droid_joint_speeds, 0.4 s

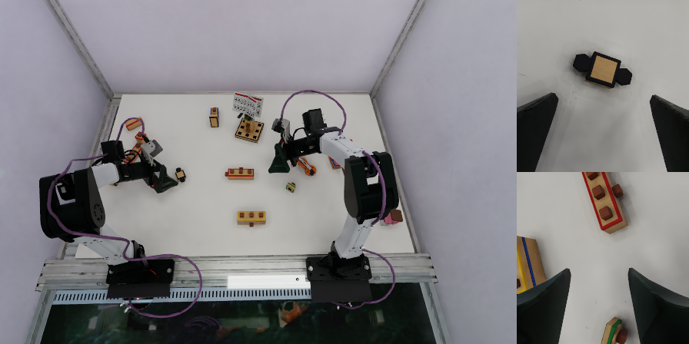R joints 11 104 67 -30 -56 -33, 331 -111 103, 6 85 -52, 86 -31 -41, 53. L joints 13 96 43 -10 54 43, 323 256 44, 45 -73 -51, -75 -62 21, 86. Camera -154 -36 928, 48 -3 -88, -2 -100 2

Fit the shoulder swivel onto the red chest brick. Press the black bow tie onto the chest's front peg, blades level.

[-0.13, -0.04, 0.08, -0.30, 0.21, 0.42, 0.38, -0.17, -0.04, 0.25, -0.41, -0.52, -0.55, 0.34]
